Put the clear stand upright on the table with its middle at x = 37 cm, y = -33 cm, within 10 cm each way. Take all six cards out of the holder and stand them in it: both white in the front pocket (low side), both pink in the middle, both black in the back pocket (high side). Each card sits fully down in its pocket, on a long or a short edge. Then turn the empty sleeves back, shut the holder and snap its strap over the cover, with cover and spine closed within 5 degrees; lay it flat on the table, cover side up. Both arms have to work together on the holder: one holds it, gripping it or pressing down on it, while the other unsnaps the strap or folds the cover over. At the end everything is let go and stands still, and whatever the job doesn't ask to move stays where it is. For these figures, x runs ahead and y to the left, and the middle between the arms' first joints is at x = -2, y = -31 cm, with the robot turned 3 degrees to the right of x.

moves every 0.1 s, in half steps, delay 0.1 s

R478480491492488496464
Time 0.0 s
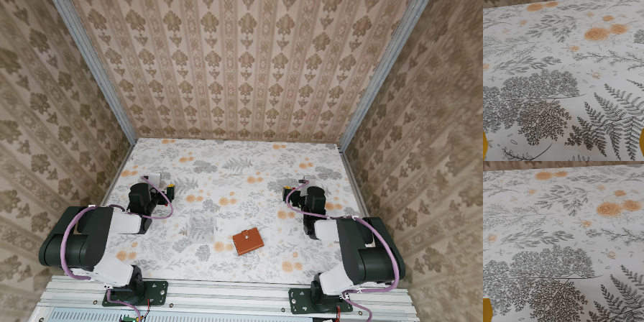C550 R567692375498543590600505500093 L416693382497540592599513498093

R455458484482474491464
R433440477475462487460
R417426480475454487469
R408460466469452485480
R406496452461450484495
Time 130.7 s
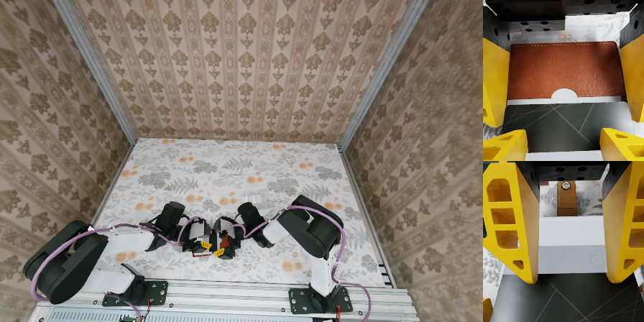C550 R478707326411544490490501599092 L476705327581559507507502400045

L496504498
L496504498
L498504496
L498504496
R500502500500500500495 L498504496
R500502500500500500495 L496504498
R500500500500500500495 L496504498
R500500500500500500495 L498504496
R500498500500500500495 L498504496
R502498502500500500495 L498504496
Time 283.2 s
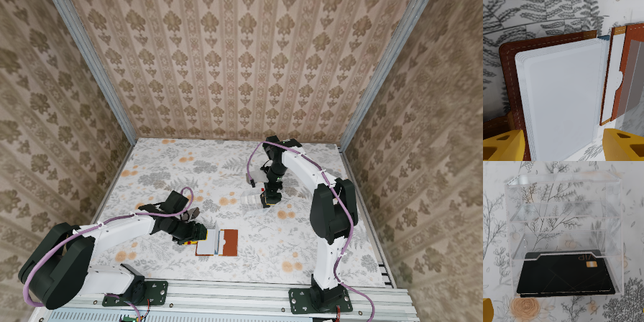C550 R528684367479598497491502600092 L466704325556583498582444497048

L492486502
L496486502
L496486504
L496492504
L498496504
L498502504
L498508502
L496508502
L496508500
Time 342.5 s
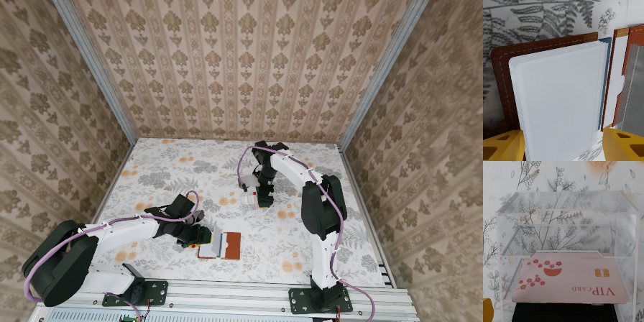C550 R521691366483598493488505599092 L470706322556583496583444494048

R500496500
R500488500 L506494502
R500482500 L510488502502500496500
R500476498 L512480501502500492500
R500472498 L512472501499500488500
R493466482502506510500 L514460499499500476500
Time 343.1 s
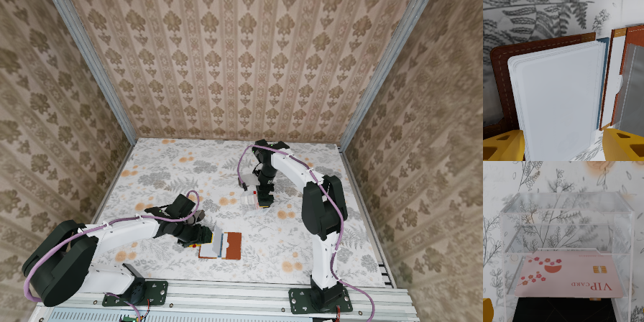C550 R521688366483598493488505599092 L471705322556583497582444494048

R489460470503514518500 L518448499498500464500
R480456451503522528500 L522440495498502452500
R470460445504528536500 L524442493496502446500
R461478444502524544500 L527452483494504452500
R453490444500518550500 L533456478492504460500
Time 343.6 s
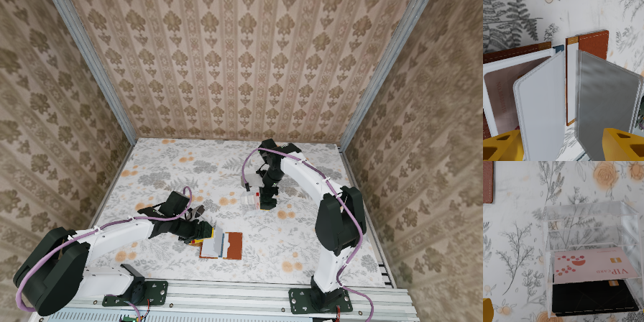C550 R522678356469595499498500600092 L475697324573569498569427495048

R445500440498510554500 L539460480495504470500
R439502441501506556500 L539464484497504478500
R437500441503504560500 L527476481497504486500
R435494439505502562500 L513482485496502490500
R433492439505500562500 L504488490498502492500
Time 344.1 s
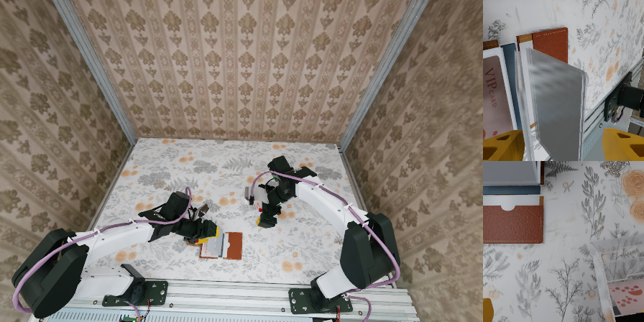C550 R518679341446584500503502600092 L481693323579561497561421496048

R433492441505500562500 L502488490498502492500
R444490466504498548500 L502488490500504492500
R449500474504498542500 L500490490500504492500
R453504482506498536500 L500490490500504492500
R459516470503498532500 L500490490500504492500
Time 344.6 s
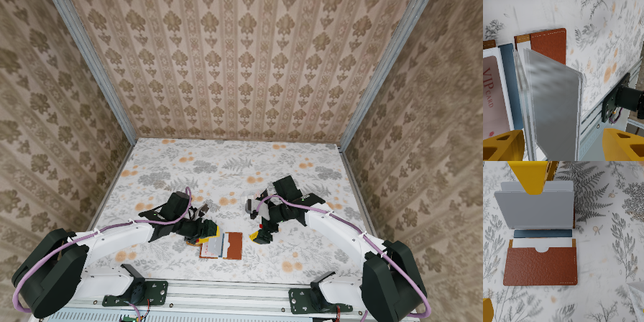C550 R511680330426568502504501600092 L481693323579561497561421497048

R467506483503498526500 L500490490500504492500
R468500491505500524500 L499490488498504494500
R472502493505498522500 L499490488498504494500
R473508487503498520500 L500492490500502494500
R475508487503498518500 L498492490
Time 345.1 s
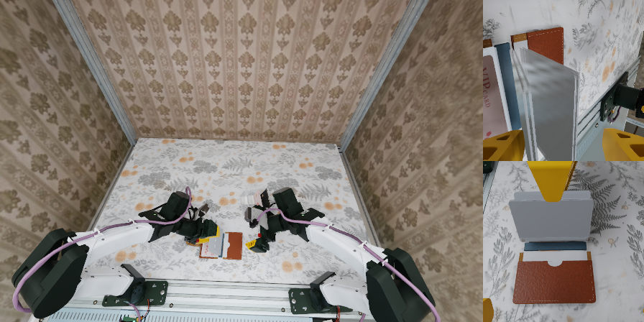C550 R508684325420560503504501600092 L481693323580560497560420496048

R475506489503498518500 L498494490
R477504489503496516500 L498496490
R479504489503496516500 L497498488
R479504489503496516500 L495500488
R482502491503496514500 L495500488
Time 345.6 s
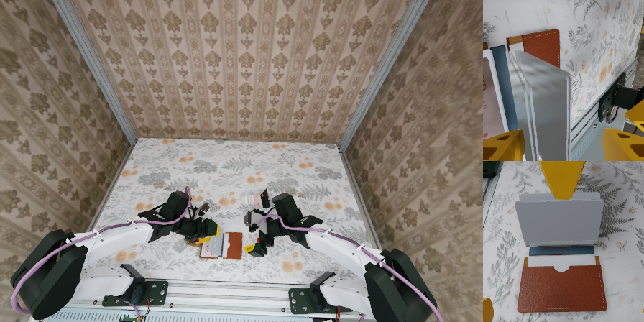C550 R507686323417556503505501600092 L482692324580560497559420496048

R484496495503496512500 L495500488
R484494499502496510500 L495500488
R486496497502496510500 L495500488
R488496497502496508500 L498500490
R488498497502496508500 L498498494
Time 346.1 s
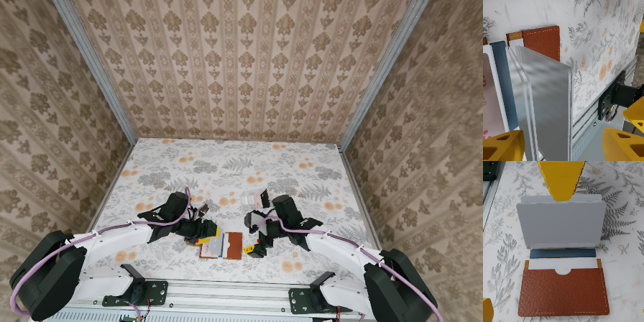C550 R506686323416555504505501600092 L481692323581559497559419496048

R488498495500496508500 L500500496
R488498495500496508500
R488498495500496508500
R488498495502496508500
R488498495502496508500
R490500496502496506500
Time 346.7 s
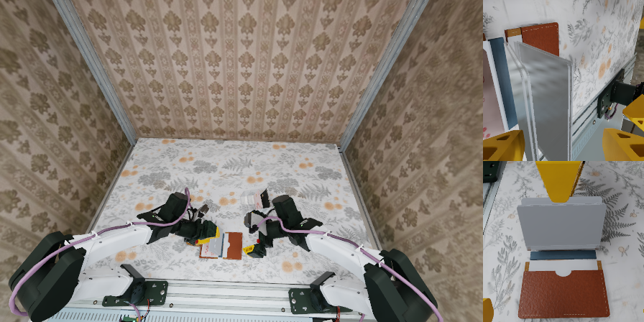C550 R506686322416554504505501600092 L481692322581559496558419496048

R492498498502498506500
R492500498500498506500
R492500498500498506500
R492500496500496506500
R492500496
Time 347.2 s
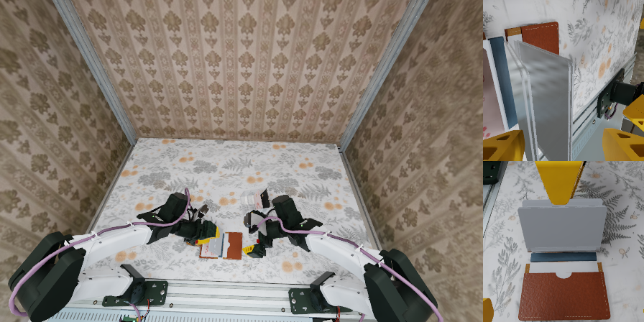C550 R506686322415553504505501600092 L481692322581558496558419496048

R492502496
R494502498
R494502498
R494502498
R494502498
R494502500
R494504500
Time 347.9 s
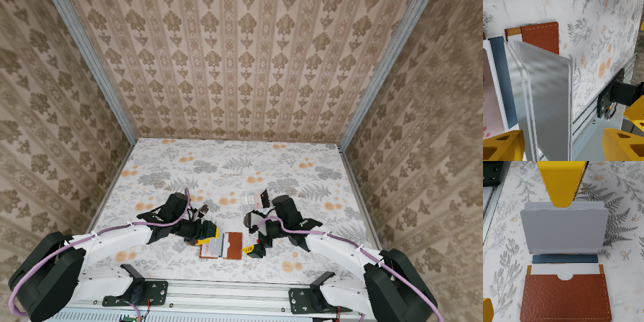C550 R505686322415552503504501600092 L481692322581558496558419496048

R496504500
R496506498
R498508498
R498508498
R498508498 L506498502
R498508498 L512498501498502500500
R498508498 L514498503
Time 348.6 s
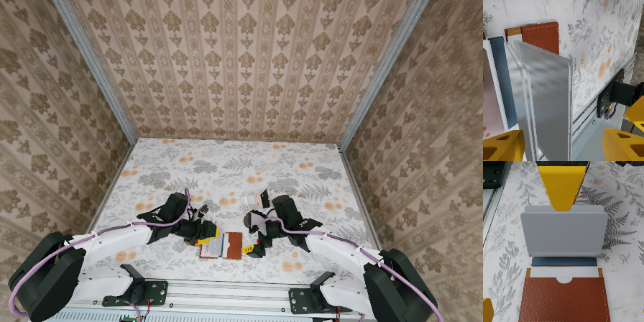C550 R505685322414551503503499600092 L481692322581558496558419496048

R498506498 L518498503
R498504500 L522496505
L524496507
L519498511
L515496515
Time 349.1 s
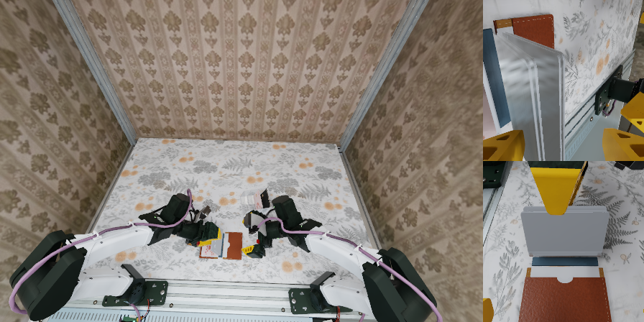C550 R505686322414551503503500600092 L483692320581558494558418496048

L513496517
L513496517
L511496516
L511496516
L511496516
L511496516
L511496516
L511496516
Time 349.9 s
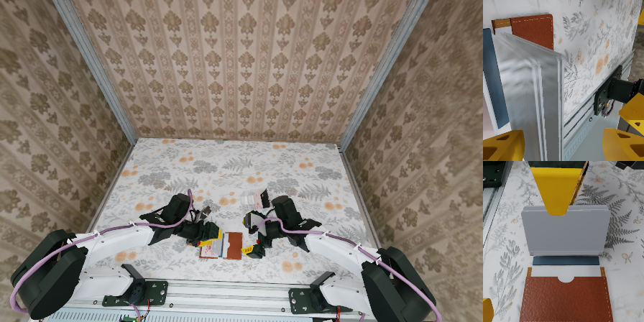C550 R505686322414551502503501600092 L484692321582558494558418497048

L509496514
L504500510
L500502506
L500504506
L500504506
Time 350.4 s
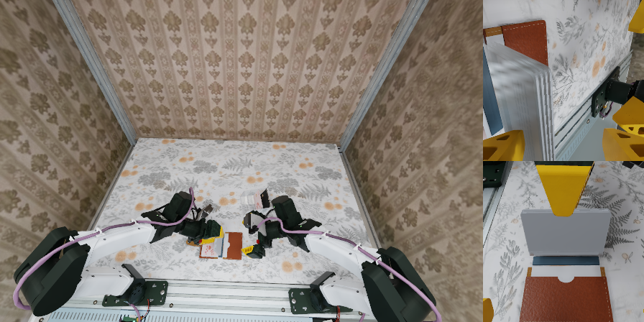C550 R505686322414551502503501600092 L485691322582557494557418496048

L500504506
L500504506
L500504506
L500502504
L498502504
L500502504
L498502504
L498502504
hold
hold
L500502504
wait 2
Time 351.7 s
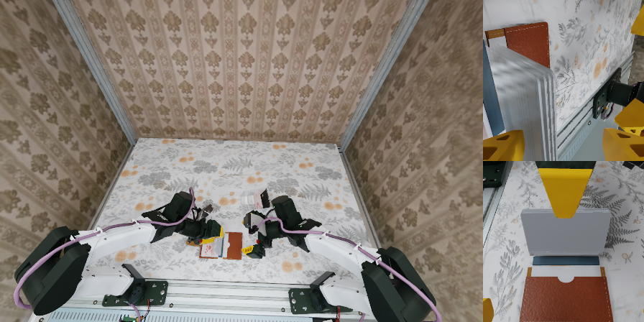C550 R505686322414551502503501600092 L485691322581558494558419496048

hold
hold
L476494503
L454486504
L446484500504506502500
L452480490508514502500
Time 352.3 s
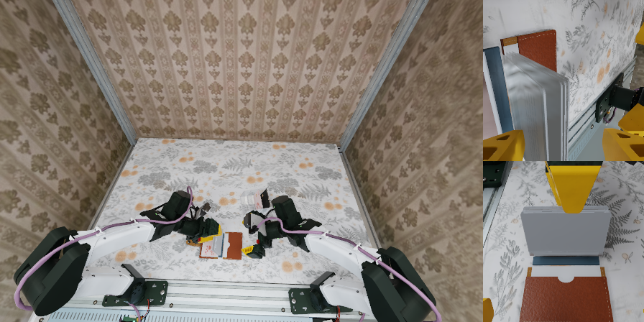C550 R505686322414551502503501600092 L480691325580560499560420497048

L465486478516528503500
L469494473524536507500
L471500473530542509500
L471504475535544510500
R502530500502502506500 L473510477533540513500
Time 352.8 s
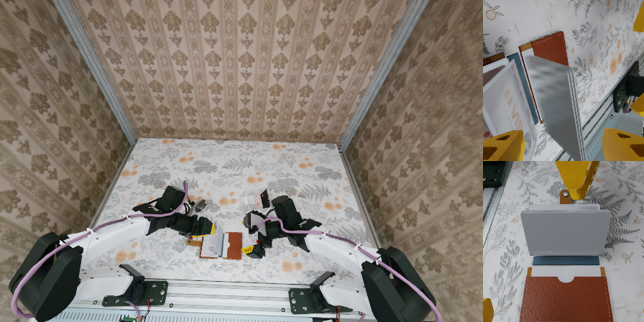C550 R505686322414551502503501600092 L477690325577563496561424477048

R504558502503502512500 L473514479531538515500
R508572498501502512500 L475516483525530513500
R508568498501504512500 L477516485527532515495
R502546510507504516500 L477520483531534517495
R499536512509504514500 L479520483533538519495
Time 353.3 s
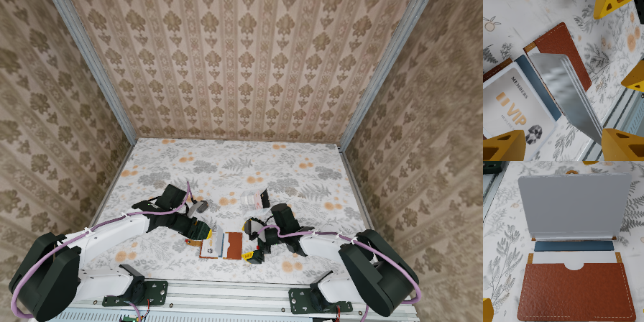C550 R504698321412547500502503600092 L474690325572569496557437448044

R499534512506504510500 L479522483535538518500
R500516508508504506500 L481520483533540521500
R504506504506504504500 L481522483531540521500
R508502500 L481520483527542521500
R512508495 L481524481523542523500
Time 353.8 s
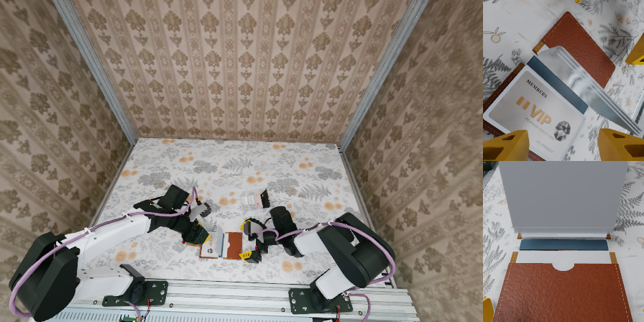C550 R503701323410543502502499600092 L473692325566575497549455426042

R514512493 L481526479519542525500
R514514491 L481526477517542525500
R516514491496504498500 L481526477517542527500
R516514491496504496500 L479526477515540527500
R516516491496504496500 L479526477515540527500
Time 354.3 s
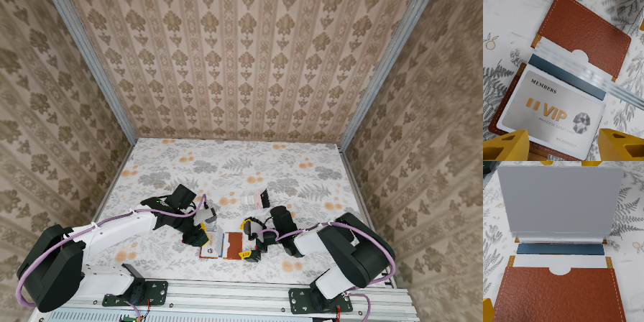C550 R503701323409542503502498600092 L473695325554584496532474409042

R514516489496504496500 L479526477515540527500
R514516489496504496500 L479526477515540527500
R514516489496504496500 L479526477515540527500
R516516491496504496500 L477526479515540527500
R516516491496504496500 L477526481515540527500
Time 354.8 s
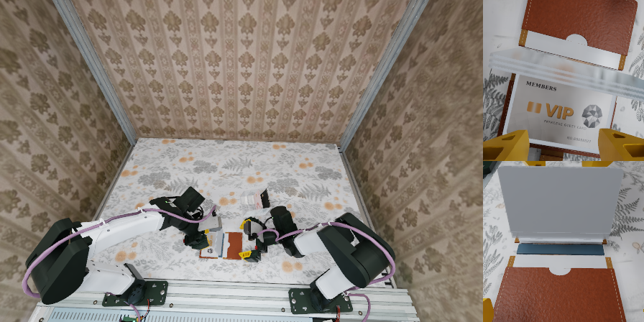C550 R503701323409542503503498600092 L474698324545589497514489402042

R516516491494504496500 L475524481515538527500
R514516491496504496500 L475522483515538527500
R514516489496504496500 L477518485509528524500
R514516489496504496500 L477518487503518518500
R516516491494504496500 L479518487497510514500
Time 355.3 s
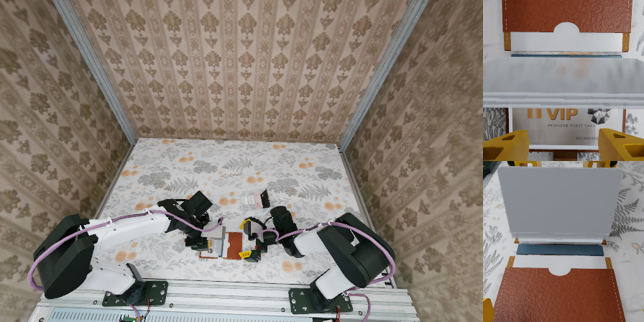C550 R503700323409542503503498600092 L474700324535594500495502400042

R516516491494504496500 L481516487495506512500
R516516491494504496500 L483516487494504510500
R514516489494504496500 L485514487494504510500
R514516489494504496500 L487514489494504508500
R514516489496504496500 L489514488494504508500
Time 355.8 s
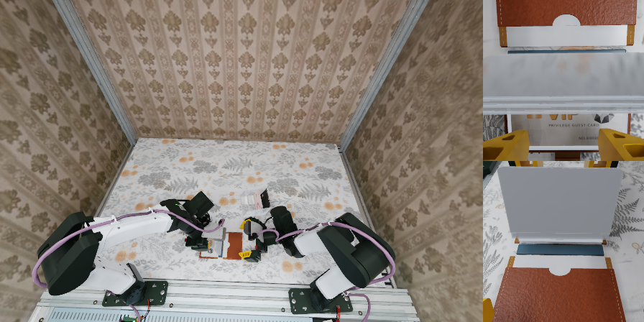C550 R503700323409542503503498600092 L474702324532595500493502400042

R516516491496504496500 L492514490496504508500
R516516491496504496500 L494512492496504506500
R516516491496504496500 L494510494496504506500
R514516489496502496500 L494510496496502504500
R514516489496502496500 L496510496496502504500
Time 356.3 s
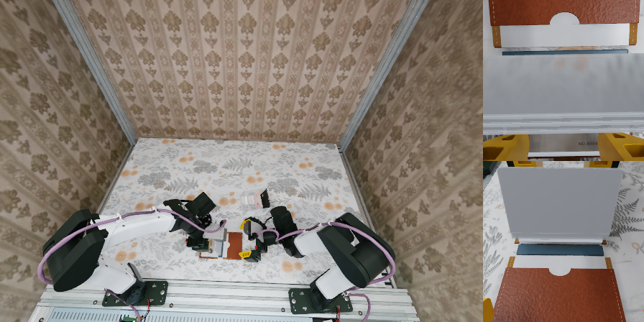C550 R503701323409542503503498600092 L474704324531595499493501400042

R512514491496502496500 L496510496496502504500
R512512493 L494510494496502504500
R512512493 L492508492496502504500
R510512494 L490506490496502504500
R510512494 L490506490496502506500
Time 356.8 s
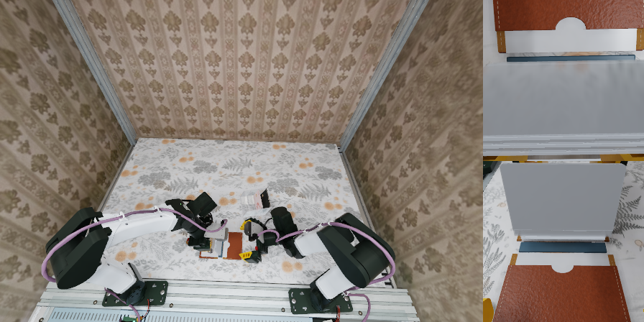C550 R503701323409542503503499600092 L475704325531595499493502400042

R510512494 L488506491496502506500
R512512493 L488506491496502506500
R510512494 L487506489496502506500
R510512494 L487506489496502506500
R510512494 L487506489496502506500
R512512493 L487506489496502506500
R512512493 L487506489496502506500
R510512494 L487506489496502504500
R510512494 L488506491494502504500
R512512493 L490506490496502504500
R510512494 L490506490
R510512494 L492506492
R512512493 L492506492
R512512493 L490506492
R512512493 L490506492
R510512494 L490506492
R510512494 L492506492
R510510496 L492506492
R510510496 L492506492
R510510496 L492506492
R510510496 L492506492
R508508498 L492504492
R508508498 L492504492
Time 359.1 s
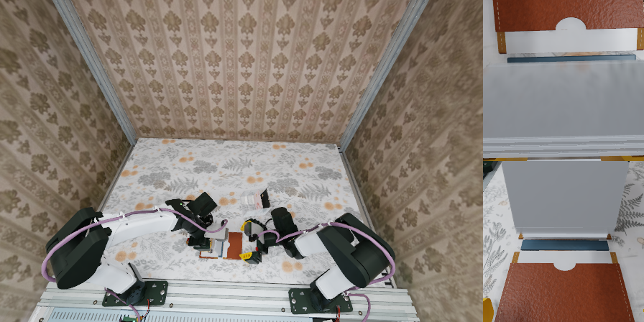C550 R503702322410543503503499600092 L475704325531595499492502400042

R508508498 L494504494
R506508498 L494504494
R506506498 L494504494
R506506498 L494504496
R506506498 L496504496
R506506498 L494504494
R506506498 L494504496
R506506498 L496504496
R504506500 L496504496
R504504500 L494504496
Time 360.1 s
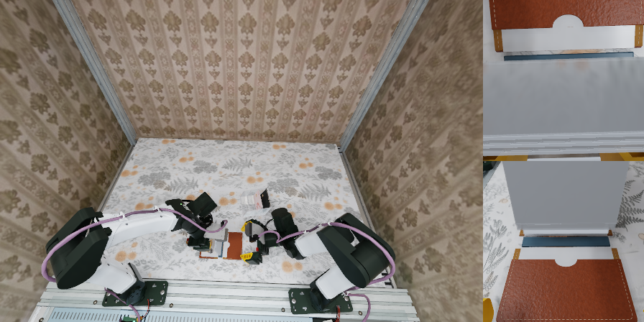C550 R504702322410543503503500600092 L475705325530595499491502400042

L494504496
L494504494
L496504496
L494504496
L496504496
L496504496
L496504496
L496504496
L496504496
L496504496
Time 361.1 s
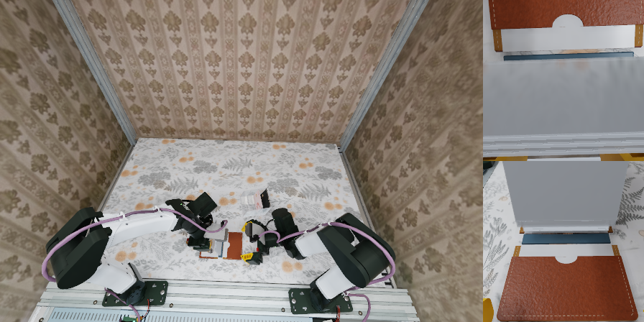C550 R504703322410544503504500600092 L475705324530595499491501400042

L496502496
L496502496
L496502496
L496502496
R496508500 L498508496
R494514500 L498514496
R492516500 L498514496
R492506504 L498518496
R492496508506500504500 L500518498
R492494508506500504500 L502516500
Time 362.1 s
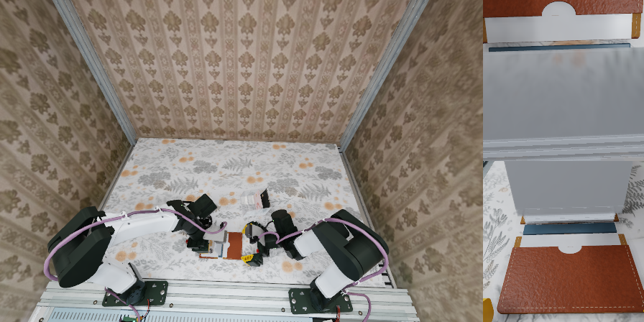C550 R505705321411545502504503600092 L473707323528596497491499400042

R492494506 L506516502502498496500
R492496504 L508516504502496496500
R492494504 L508518504502496496500
R492496504 L508518504504496496500
R492496504 L508518504504498496500
R492496506 L508516504504496496500
R494496504 L508518504502496496500
R494496504 L508516504502498496500
R492496504 L508516504504498496500
R492496504 L508516504504498496500
R492496504 L508516504504496496500
R494496504 L508516504502498496500
R494496504 L508516504502496496500
R494496504 L508516504
R492496504 L508516504504498496500
R492496504 L508516504504498496500
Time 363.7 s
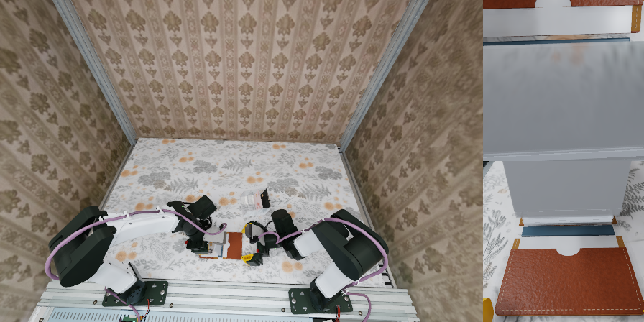C550 R505705321410544502504502600092 L473708323527596496491498400042

R494496504 L508518504504496496500
R494498504 L508516504502496496500
R494498504 L516516503502498496500
R494496504 L524516503504498496500
R494496504 L530516503504496496500
R494496504 L538516502502496496500
R494496504 L542516502502496494500
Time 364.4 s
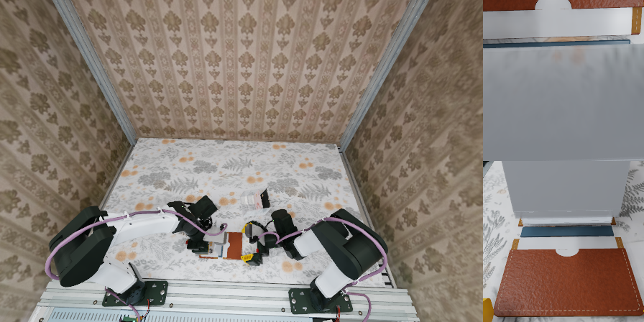C550 R504705322410544503504501600092 L474708322527596497491499400042

R494496504 L540516502502496494500
R494496504 L530514503
R494496502 L532514503
R496498502 L534512500
R496498502 L532512501
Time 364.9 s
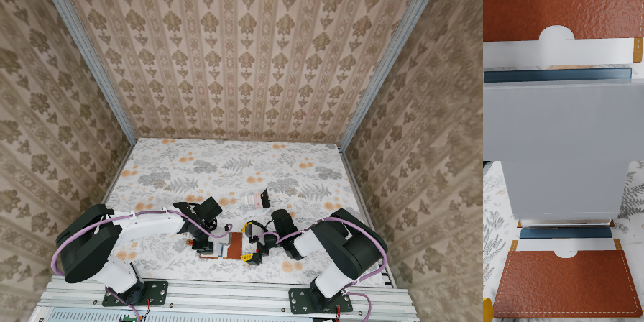C550 R504705322410543503504500600092 L478708323527596498492500400042

L526512501
L522512501
L520512501
L520512501
L520512501
L520512501
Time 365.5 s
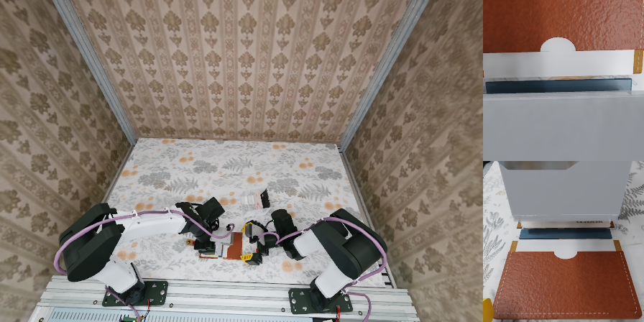C550 R504705322410544503503500600092 L479708323527596498492500400042

L520512501
L518512501
L518512501
L518512501
L518512501
L520512501
L518512501
L524512501
L528512501
L532512501
L532512501
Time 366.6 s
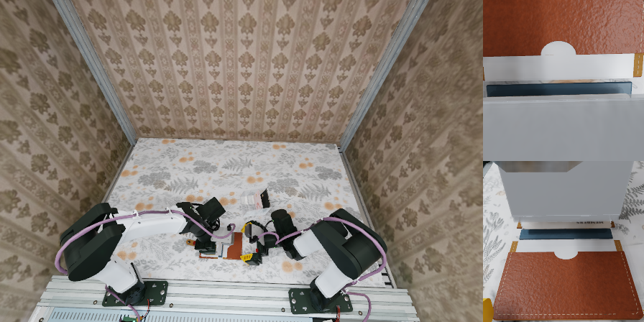C550 R504705322410544503504500600092 L480708323527596498492500400042

L528512501
L524512499
L518510499497498482500
L516510499496500466500
R488500501 L514508499496500452500
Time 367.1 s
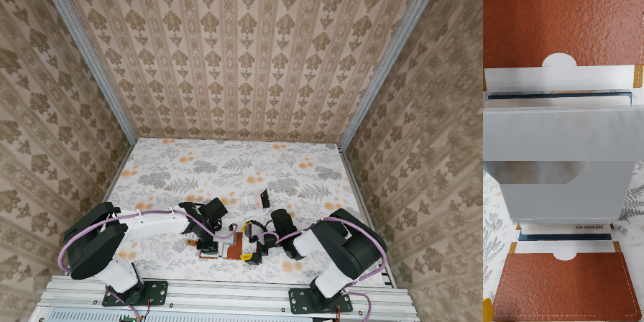C550 R504705322410544503504500600092 L481708323530595498493501400042

R478502501 L516506497496502446500
R470502501 L514506497496504446500
R468500505 L512504495496504446500
R470498507 L510504496498504448500
R474498509 L508504496498504456500
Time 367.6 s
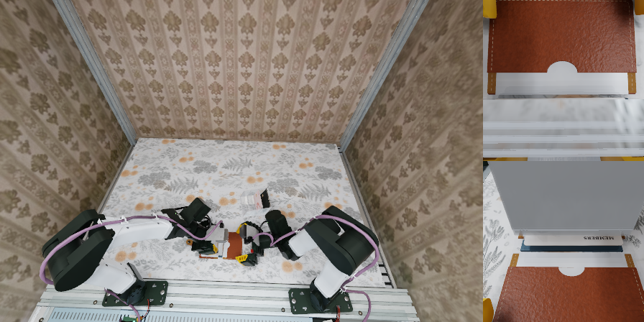C550 R499705321410544501502501600092 L481708323557582497495500400042

R478498509 L506504494498504462500
R488498509 L506506494499504476500
R488498509 L504504494499504478500
R486500509 L500504494499502478500
R482500505 L496504492497502474500
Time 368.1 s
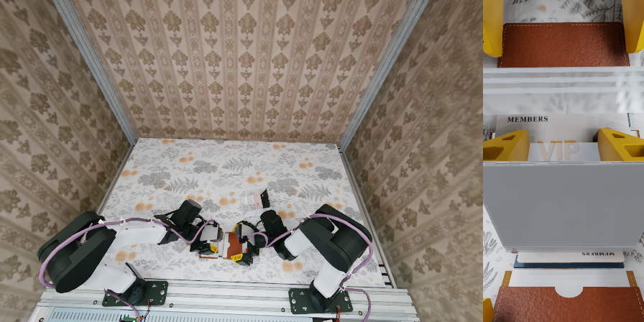C550 R495705322410544502503500600092 L483707323573569496494501400042

R484500505 L496504492497502474500
R490498506 L498504492495502482500
R496498506 L498504492496502490500
R500498506 L498504492
L496504492
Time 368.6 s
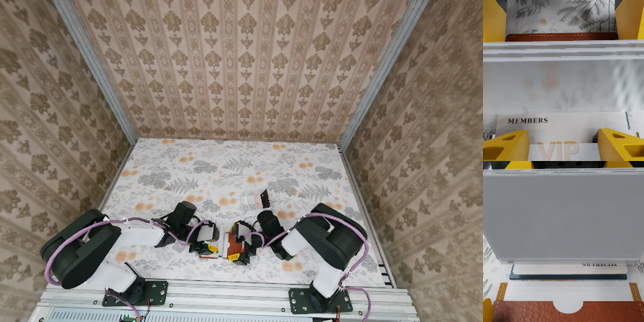C550 R493706322410544502503501600092 L483707323579561495493501400042

L496504492
L496504492
L496504492
L496504492
L496504492
L498504494
L498504494
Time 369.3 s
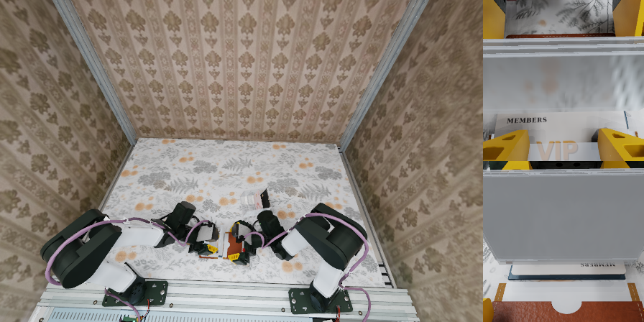C550 R493705322410544503503500600092 L482707323580560495493501400042

L498504494
L498504494
L498504494
L498504494
L498504494
L498504494
L498504496
L498504496
L498504496
R522494497 L498496496
R542490496 L498488496
R544490494 L500484498
R547492482 L500482498
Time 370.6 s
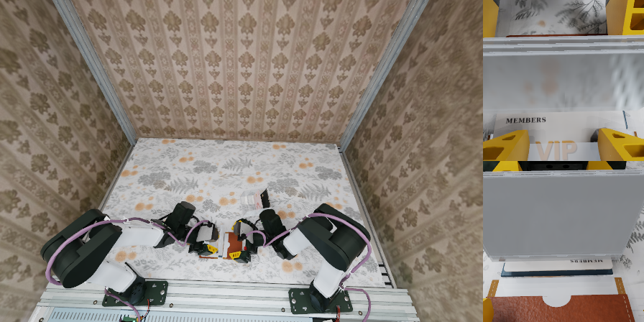C550 R496703325410543507507499600092 L482707322580560495493501400042

R543498472496492498500 L500482500
R545500470494492496500 L502480502
R541500470494490496500 L502480504
R529504469494490498500 L504480506
R521510467494490498500 L504478506
